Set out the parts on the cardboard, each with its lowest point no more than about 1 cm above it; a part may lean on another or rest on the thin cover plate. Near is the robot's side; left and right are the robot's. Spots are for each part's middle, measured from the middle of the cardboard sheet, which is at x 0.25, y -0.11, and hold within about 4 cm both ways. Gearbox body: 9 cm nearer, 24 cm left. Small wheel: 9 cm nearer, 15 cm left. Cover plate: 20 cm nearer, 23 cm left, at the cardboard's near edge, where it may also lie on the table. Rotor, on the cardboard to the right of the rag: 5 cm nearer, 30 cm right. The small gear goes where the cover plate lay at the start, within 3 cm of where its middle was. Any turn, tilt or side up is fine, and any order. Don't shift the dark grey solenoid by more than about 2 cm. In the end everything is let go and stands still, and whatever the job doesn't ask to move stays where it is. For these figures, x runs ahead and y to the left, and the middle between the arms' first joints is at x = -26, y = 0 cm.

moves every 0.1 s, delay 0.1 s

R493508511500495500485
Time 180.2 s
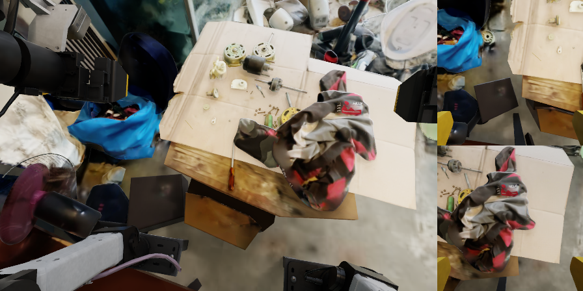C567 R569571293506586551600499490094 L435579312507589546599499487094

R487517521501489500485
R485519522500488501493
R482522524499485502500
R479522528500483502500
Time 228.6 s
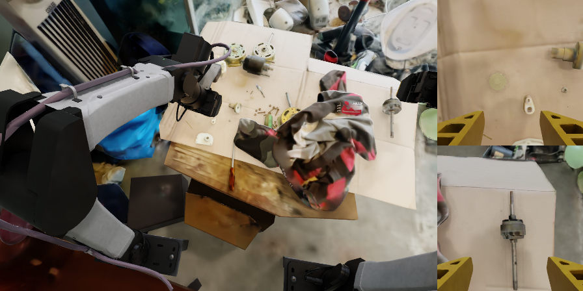C567 R606619328515582555597499475057 L475639338512592537593502464042

L497509516499499500500
L497507516
L498508516
L497507514
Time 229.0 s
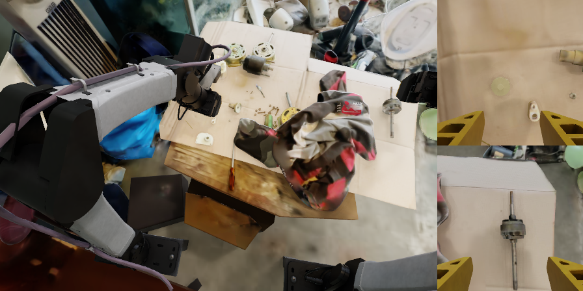C567 R606619328515582555597499475057 L475642339511593535594502465042

L498505513
L498503511
L499502511
L499502511
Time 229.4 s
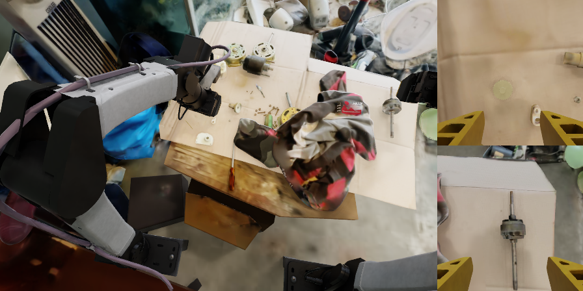C567 R606619328515582555597499475057 L475643340511593535594502466042

L499502511
L499502511
L499503510
L499503511
L499503507
L499501506
L500501506
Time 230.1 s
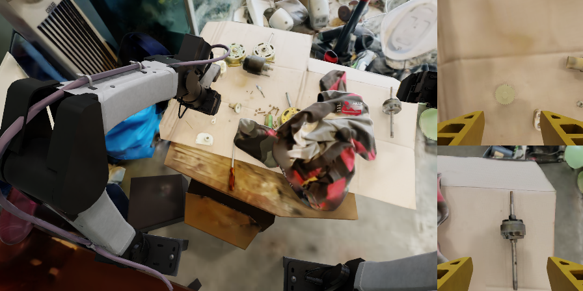C567 R606619328515582555597499475057 L474643341511593535594502466042

L500501506
L500501506
L500501506
L500501506
L499501504
L500501502
hold
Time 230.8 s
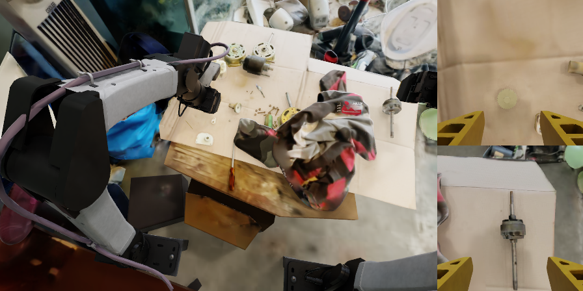C567 R606619328515582555597499475057 L474643342512593536594501465042

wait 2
L499508503
L498514504
L497518504
L496516501
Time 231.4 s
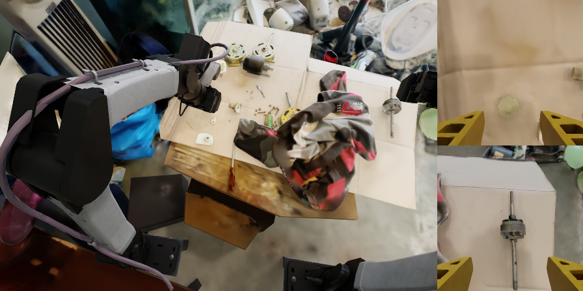C567 R606619328515582555597499475057 L474646345512592537594501465042

L497515498
L498514496
L498514495
L497516494497499501500
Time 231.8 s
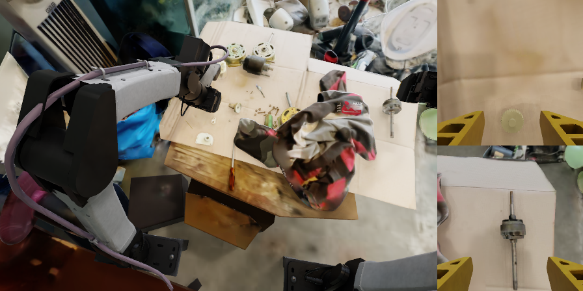C567 R606619328515582555597499475057 L475648346513592538594501465042

L497518493496499501500
L496517492496499501500
L496513492497499501500
L497509493
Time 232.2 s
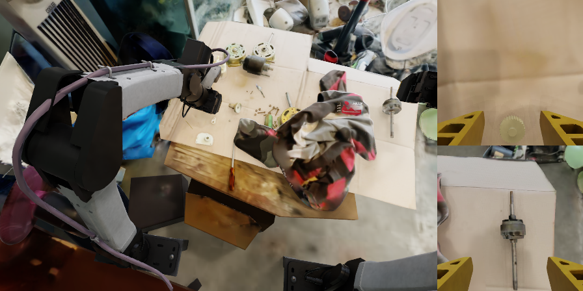C567 R606619328515582555597499475057 L475651347512592537594501465042

L496509492
L496509492
L496509491497499501500
L496509491497499501500
L496509491497500501500
L496509491497499501500
L496509491497499501500
L496509491497499501500
L496509491497499501500
L496509491497499501500
L496509492497500501500
L497507494
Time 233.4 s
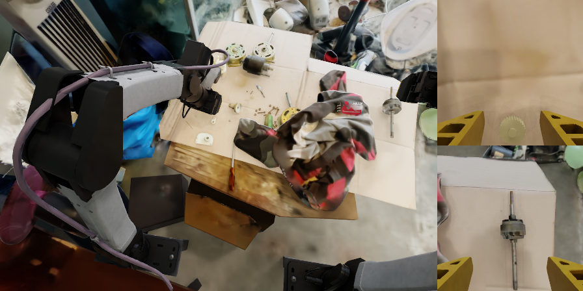C567 R606619328515582555597499475057 L474652346512592536594501465043

L498504497
L499503497
L499503497
L499503497
L499503497
L499503497
L499503497
L499502498
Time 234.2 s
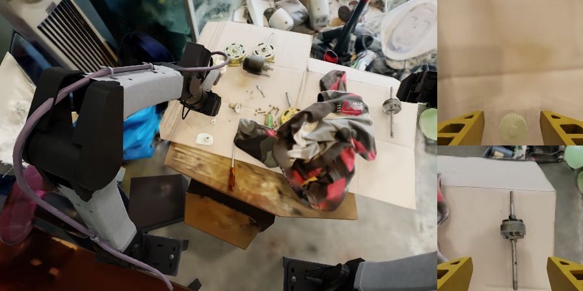C567 R606619328515582555597499475057 L474652345512593535594501465043

hold
hold
hold
L500501499500500500467
L500500499500500500467
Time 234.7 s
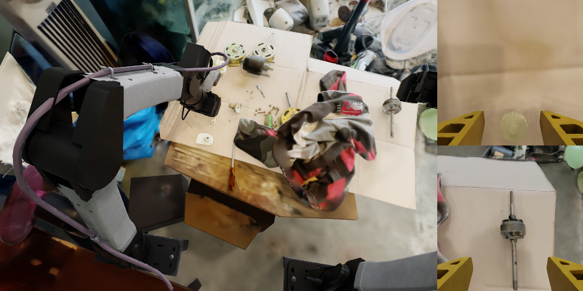C567 R606619328515582555597499475057 L474653345512593535594501465034

L500500500500500500484
L501499501501500500493
L501499501501500500493
L500499501500500500492
L503482507504500499490
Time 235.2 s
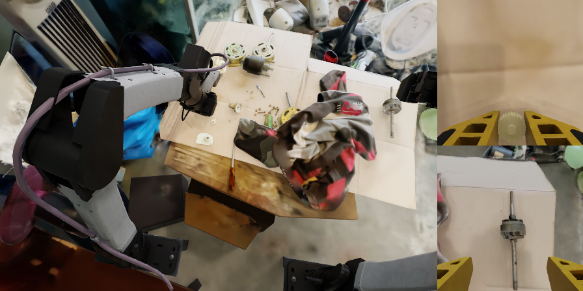C567 R606619328515582555597499475057 L474653344512593535594501465017

L505466512507500498490
L516461519505501498490
L528457527504503499490
L539460538506504498490
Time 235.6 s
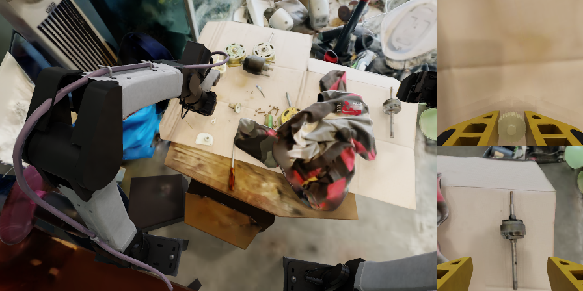C567 R606619328515582555597499475057 L475648347511594533594501465017

L545476535505505498490
L542490526502505499490
L541495525502505499490
L541493527503504499490
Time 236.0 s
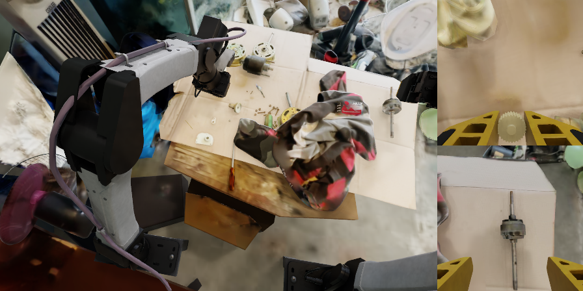C567 R606619328515582555597499475057 L485645355513593534592501461017

L540492526504504499490
L530491518504503499490
L523496513503503499490
L519500510
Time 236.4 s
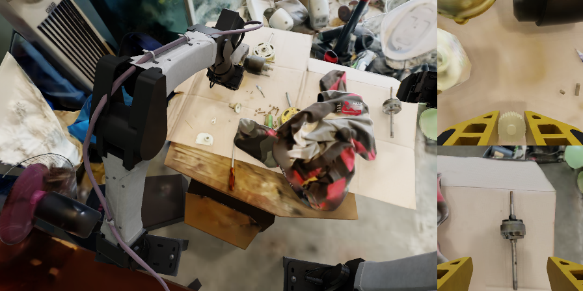C567 R606619328515582555597499475057 L494647362515593533590501457017

L519503510502502500490
L519503507501503500490
L518499506501503500490
L516496506502502499490
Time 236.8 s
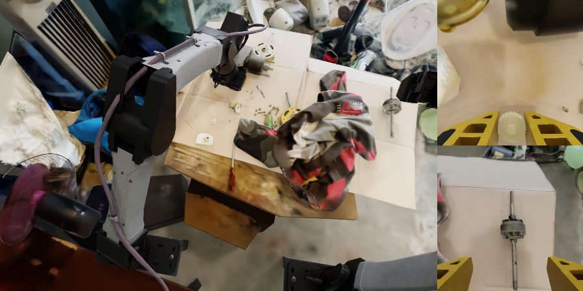C567 R606619328515582555597499475057 L496651364514594532590501456017

L514496506503502499490
L514497505503502499490
L514498505503502499490
L515499505503502499490
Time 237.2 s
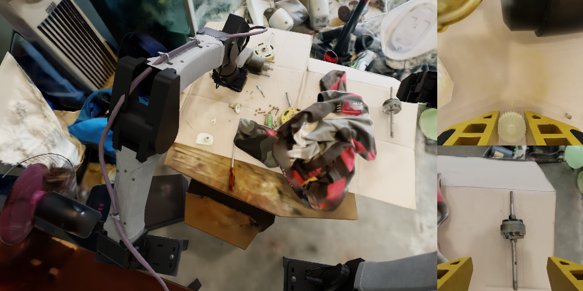C567 R606619328515582555597499475057 L496653364514594531590501456017

L514498505503502499490
L514499504503502499490
L514498504503502499490
L513498503503502499490
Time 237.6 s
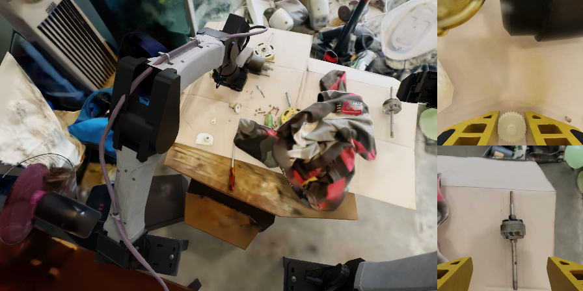C567 R606619328515582555597499475057 L497653365514594531590501456017

L513498502502502499490
L512499502
L512499501
L512499501
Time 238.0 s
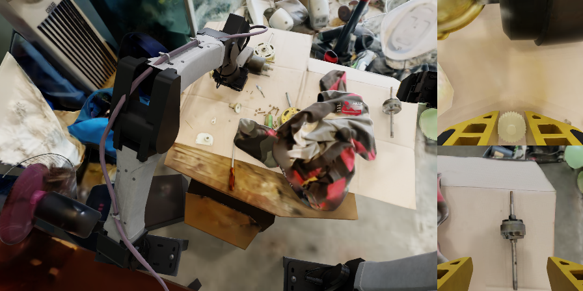C567 R606619328515582555597499475057 L497653365515594532590501456017

L512498501
L512498501
L512498501
L512498501
L512498501
L511499500
L508499500
L505499500
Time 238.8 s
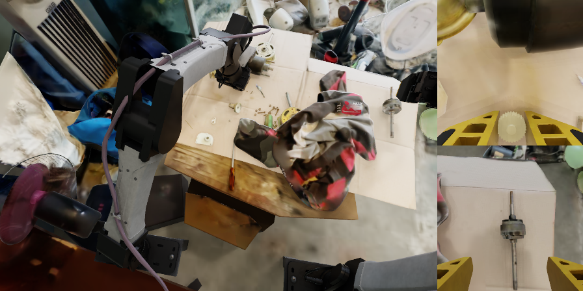C567 R606619328515582555597499475057 L499653365515593533589501455017

L503499500
L503499500
L503499500
L503499500
L503498500
L503499500
L502499500
hold
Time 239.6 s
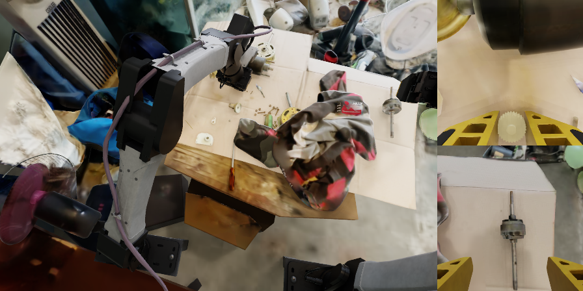C567 R606619328515582555597499475057 L500653365515593533589501455017

hold
L501499501501500500520
L501499501501500500520
L500499501501500500514
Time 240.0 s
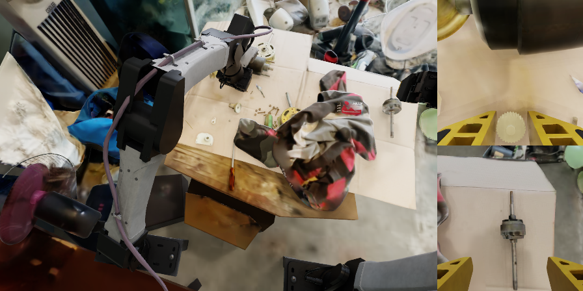C567 R606619328515582555597499475057 L500654365515593532589501454035

L499497502
L497496503
L497496502
L499479506503499499500
L502462510506499497500
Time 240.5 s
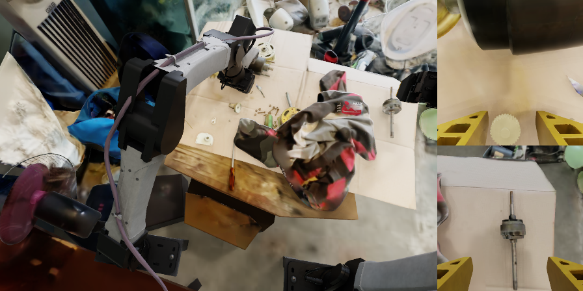C567 R606619328515582555597499475057 L500654365516593532589501454036

L498443512507494497500
L493430511506490497500
L480431515506484497540
L470435522507480497540
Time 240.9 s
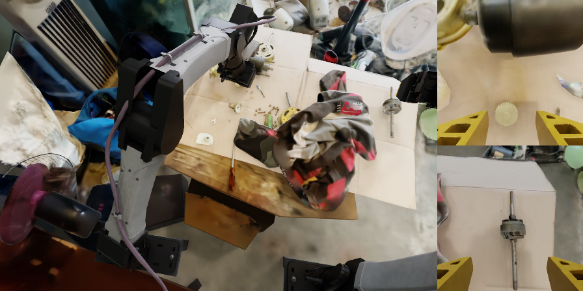C567 R606619328515582555597499475057 L501644366515594532591500458057

L469447519506482498525
L462458522507482499507
L459469519507483500500
L459475515506485500500
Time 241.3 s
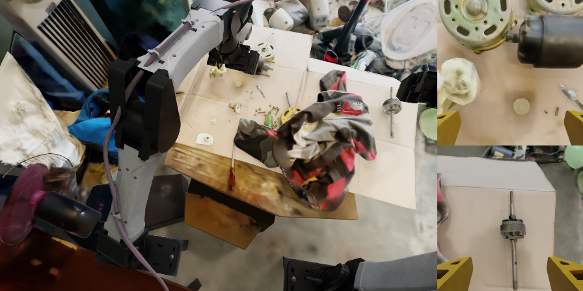C567 R606619328515582555597499475057 L495637370511593535596499471081

L464475512505487500500
L470479509504490501500
L476482508503491501500
L479485507502493502500
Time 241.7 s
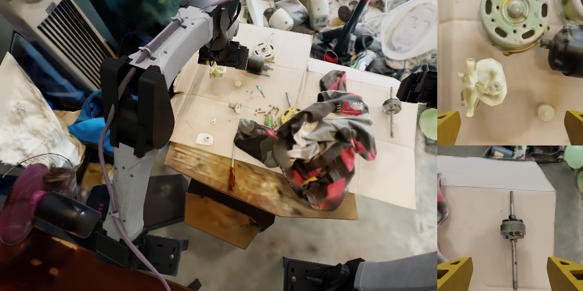C567 R606619328515582555597499475057 L490637372509593536598499479081

L480487507502493502500
L481490510503493502500
L480496509501493502500
L480499509500494502500
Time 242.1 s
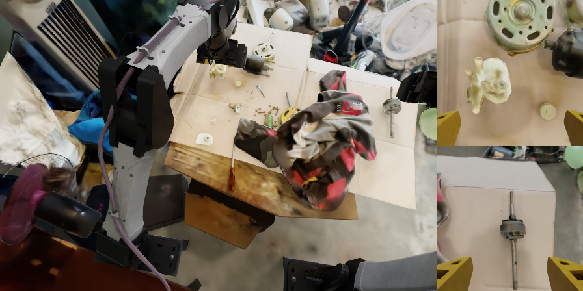C567 R606619328515582555597499475057 L489636372508593536598499481081

L480500508500494502500
L481498507501495502500
L483495506501495502500
L484493506502495502500
